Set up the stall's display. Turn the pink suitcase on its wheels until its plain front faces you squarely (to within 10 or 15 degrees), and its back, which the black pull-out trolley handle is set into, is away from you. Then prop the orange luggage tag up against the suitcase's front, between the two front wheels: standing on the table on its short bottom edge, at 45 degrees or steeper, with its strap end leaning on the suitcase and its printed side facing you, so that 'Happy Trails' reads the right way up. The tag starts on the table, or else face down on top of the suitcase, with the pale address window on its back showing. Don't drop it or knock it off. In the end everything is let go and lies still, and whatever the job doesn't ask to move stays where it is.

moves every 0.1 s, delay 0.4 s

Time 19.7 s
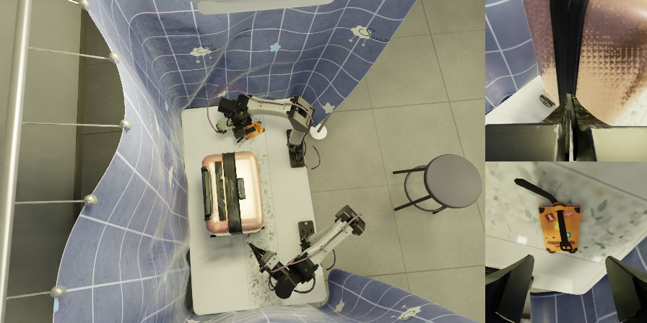C576 R499866387491600496456499590085 L503812248427504569569499573000

R520507499502499491500
R517505498502499492500
R513502498501499494500
R509501499500500495500
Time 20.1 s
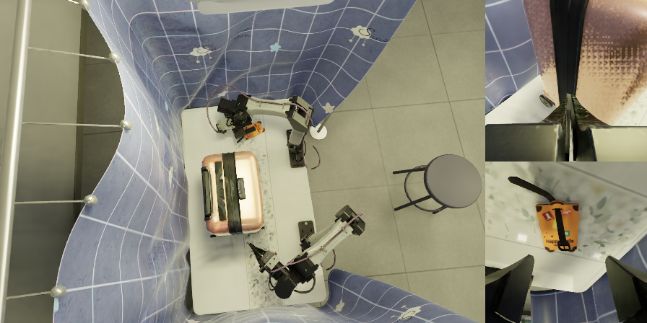C576 R500867387493600498456499590085 L503812248427504569569499573000

R507501499500500497500
R504501499
hold
hold
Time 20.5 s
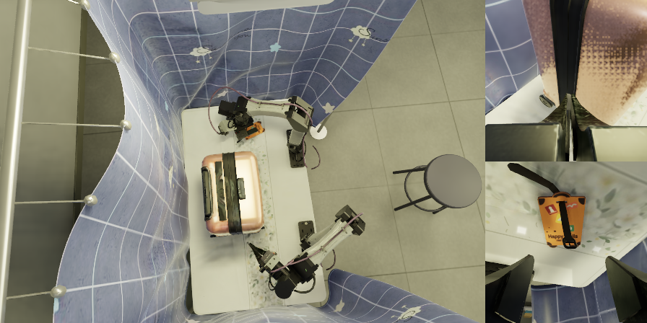C576 R503868387498600500455499590085 L503812248427504569569499573000

hold
hold
R502510501
R505521501
